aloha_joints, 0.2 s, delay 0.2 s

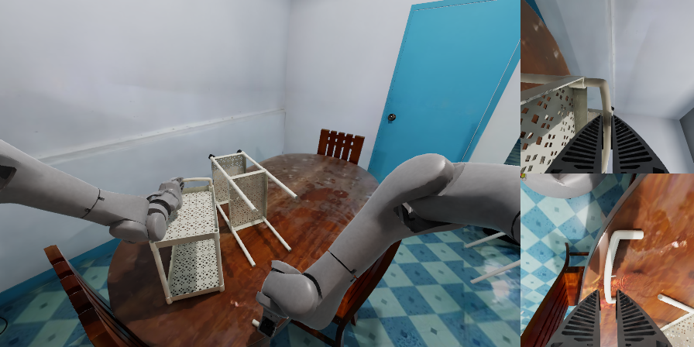R joints 39 -13 -137 -120 -20 -64 54, 477 -59 60, 51 -12 -85, 45 88 14, 27. L joints -56 46 150 -101 130 -28 -54, 779 334 318, 98 8 -15, 15 8 99, 14. Base. Camera 43 24 729, 89 -1 -45, 0 -100 1
[-0.981, 0.809, 2.619, -1.764, 2.270, -0.485, -0.937, 0.11, 0.673, -0.228, -2.390, -2.094, -0.352, -1.111, 0.936, 0.23, 0.000, 0.000, 0.000]

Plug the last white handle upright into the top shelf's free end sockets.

[-0.982, 0.810, 2.620, -1.764, 2.270, -0.487, -0.937, 0.00, 0.666, -0.229, -2.390, -2.081, -0.352, -1.104, 0.930, 0.23, 0.000, 0.000, 0.000]
